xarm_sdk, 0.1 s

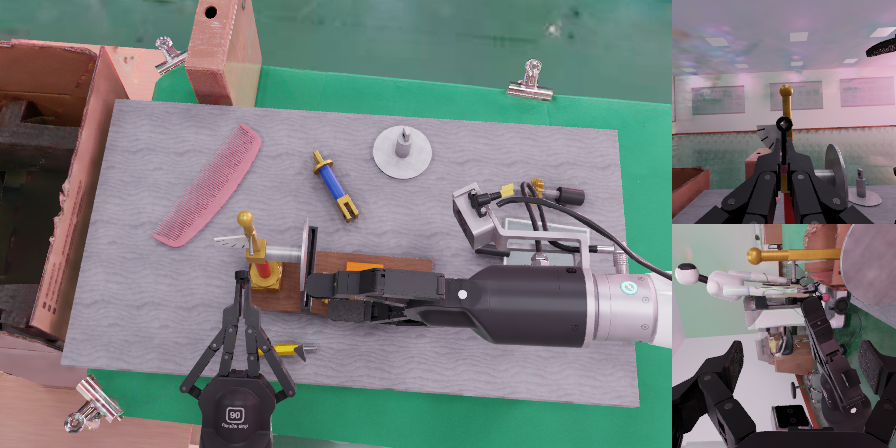R 378 32 368, 0 98 -17, 1 -17 -98, 90. L 388 109 338, 94 3 35, 4 -100 -4, 4. Camera 232 3 990, 34 3 -94, 8 -100 0
right.set_servo_cartesian([378.0, 32.2, 368.5, -100.0, -0.3, 0.3])
right.set_gripper_position(791)
left.set_servo_cartesian([388.1, 108.5, 337.9, -6.7, -69.3, -171.3])
left.set_gripper_position(36)

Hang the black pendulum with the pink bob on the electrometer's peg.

right.set_servo_cartesian([378.1, 32.2, 368.6, -100.1, -0.2, 0.3])
left.set_servo_cartesian([395.1, 102.3, 339.1, -2.5, -69.5, -175.1])
left.set_gripper_position(0)
